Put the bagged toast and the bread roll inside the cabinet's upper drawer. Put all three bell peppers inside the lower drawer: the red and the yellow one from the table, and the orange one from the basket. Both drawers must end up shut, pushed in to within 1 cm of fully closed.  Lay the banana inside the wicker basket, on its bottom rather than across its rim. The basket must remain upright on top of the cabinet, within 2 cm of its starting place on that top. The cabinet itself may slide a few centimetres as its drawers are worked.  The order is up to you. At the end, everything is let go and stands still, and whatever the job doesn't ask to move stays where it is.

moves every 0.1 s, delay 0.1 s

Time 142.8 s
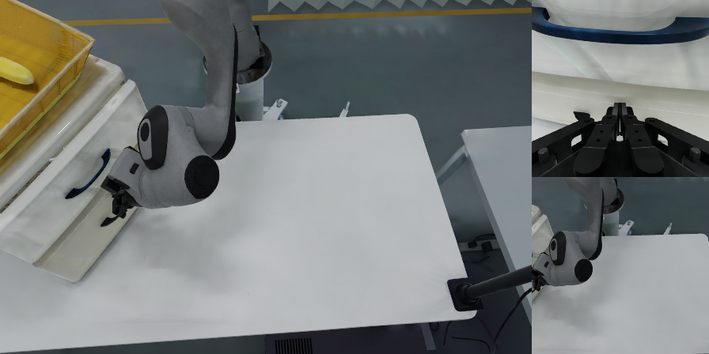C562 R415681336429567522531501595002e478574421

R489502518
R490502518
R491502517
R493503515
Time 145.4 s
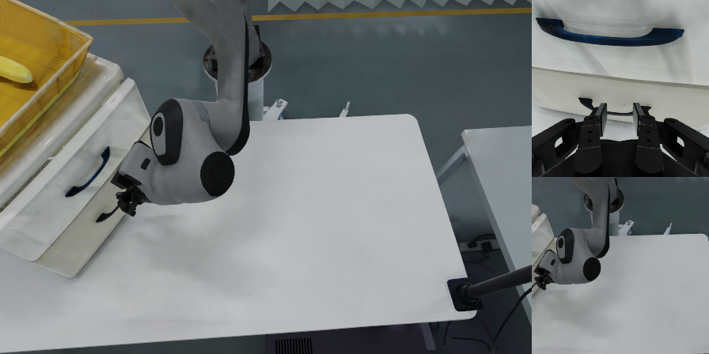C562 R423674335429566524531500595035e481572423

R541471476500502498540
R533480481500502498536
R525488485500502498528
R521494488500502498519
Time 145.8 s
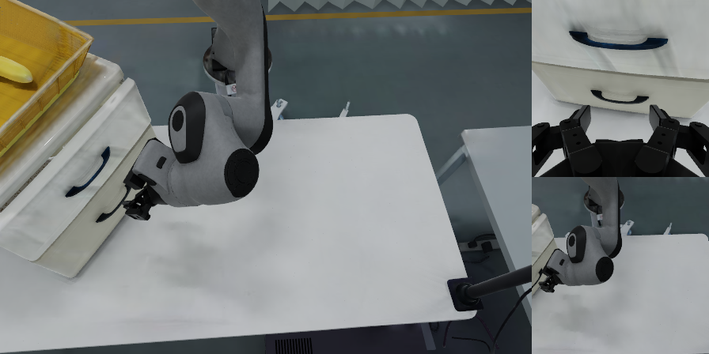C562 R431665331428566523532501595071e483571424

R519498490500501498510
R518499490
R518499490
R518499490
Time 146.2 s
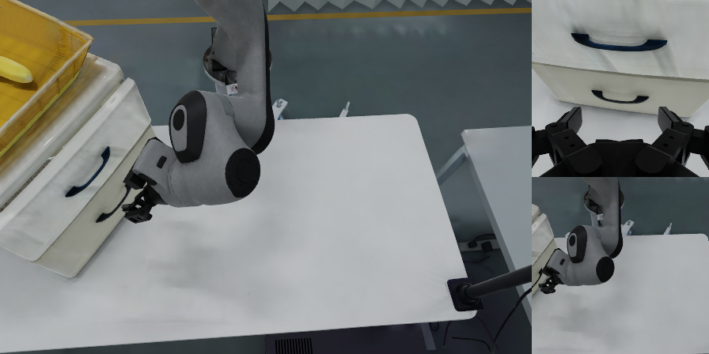C562 R432664330429566524532501595085e484572424

R516498490
R511498490
R505498493
R500498496
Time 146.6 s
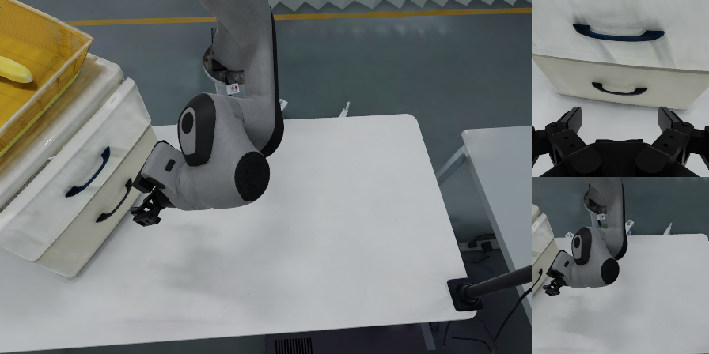C562 R436664329430567524532500595085e485573423

R498499499
R497499500
R497500501
R498500501
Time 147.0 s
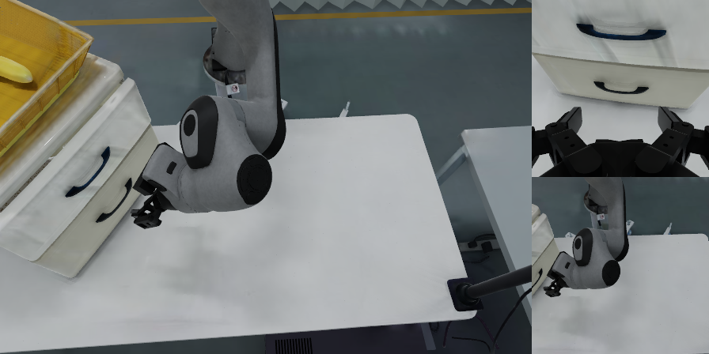C562 R437664328430567524532500595085e485573422

R498500501
hold
hold
hold
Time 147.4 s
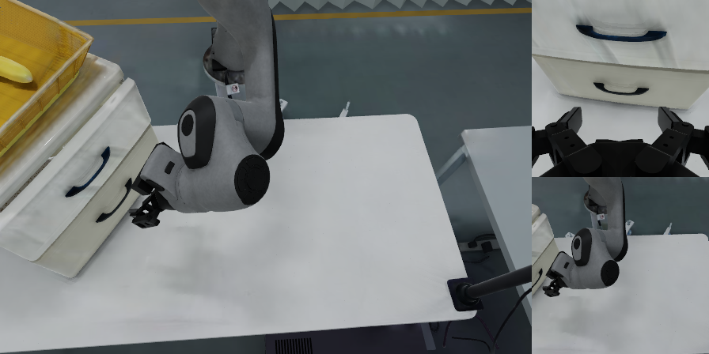C562 R436664328430567524533500594085e485573422

hold
hold
hold
hold
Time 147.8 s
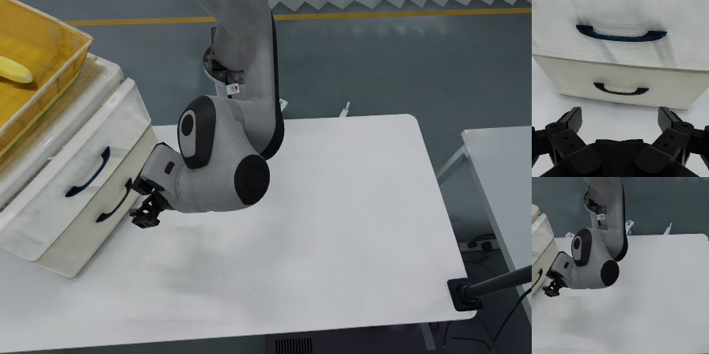C562 R436664328430567524533500594085e485573422

hold
hold
hold
hold
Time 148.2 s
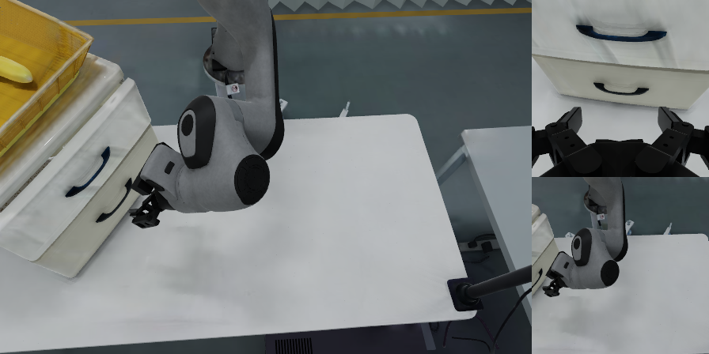C562 R436664328430567524533500594085e485573422

hold
hold
hold
hold
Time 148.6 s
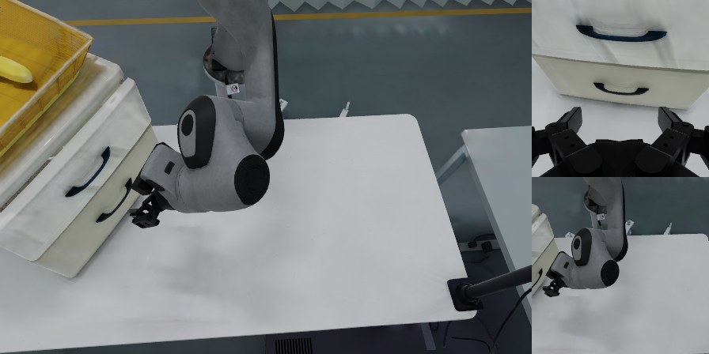C562 R436664328430567524533500594085e485573422

done
